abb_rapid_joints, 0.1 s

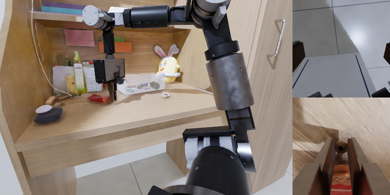R joints 70 85 -70 -72 -11 -90 10, 495 -470 30, 0 0 -100, -12 99 0, 11. L joints -5 101 -61 -111 -132 142 -12, 328 266 -100, 0 6 -100, -71 70 4, 74. Torso joints 68. Base. Head -62 17. Camera 92 -40 215, 46 -83 -31, -87 -49 -1
T_ROB_R: MoveAbsJ [69.6,84.6,-70.3,-72.3,-11.4,-90.0,10.2], vmax, fine, tool0;
T_ROB_R: g_MoveTo 11.4;
T_ROB_L: MoveAbsJ [-5.3,100.9,-60.7,-111.2,-132.1,142.3,-11.8], vmax, fine, tool0;
T_ROB_L: g_MoveTo 74.0;
Set_torso [68.1];
Set_base [0.0,0.0,0.0];
Set_head [-61.9,17.1];

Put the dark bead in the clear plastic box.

T_ROB_R: MoveAbsJ [69.6,84.8,-70.2,-70.2,-11.4,-91.9,10.0], vmax, fine, tool0;
T_ROB_R: g_MoveTo 4.5;
Set_head [-61.8,17.1];
